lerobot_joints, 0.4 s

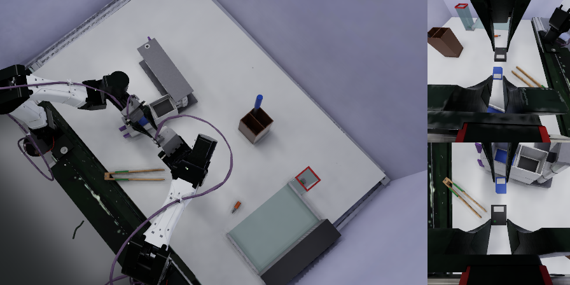R joints 24 92 70 -47 -42 -61, 270 -79 125, -5 72 -69, 100 7 0, 36. L joints -26 89 37 32 57 17, 268 20 127, 9 -98 -19, -100 -9 0, 23. Camera 199 -348 1356, 15 18 -97, 75 -66 0
{"right_j1.pos": 24.5, "right_j2.pos": 92.4, "right_j3.pos": 70.1, "right_j4.pos": -47.5, "right_j5.pos": -41.9, "right_j6.pos": -61.0, "right_grip.pos": 41, "left_j1.pos": -25.8, "left_j2.pos": 89.3, "left_j3.pos": 37.1, "left_j4.pos": 31.6, "left_j5.pos": 56.6, "left_j6.pos": 17.2, "left_grip.pos": 26}

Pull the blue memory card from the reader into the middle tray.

{"right_j1.pos": 24.5, "right_j2.pos": 92.4, "right_j3.pos": 70.1, "right_j4.pos": -47.5, "right_j5.pos": -42.0, "right_j6.pos": -61.0, "right_grip.pos": 27, "left_j1.pos": -26.9, "left_j2.pos": 75.9, "left_j3.pos": 36.2, "left_j4.pos": 17.4, "left_j5.pos": 43.2, "left_j6.pos": 12.1, "left_grip.pos": 13}
